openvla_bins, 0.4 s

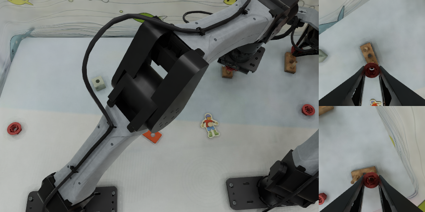R 410 -169 659, -27 30 92, 44 -81 39, 33. L 201 -115 623, 8 17 98, 90 42 -14, 33. Camera 574, 3 -40 -92

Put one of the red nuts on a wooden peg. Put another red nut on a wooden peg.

128 132 138 125 126 129 59 128 133 142 126 124 129 66
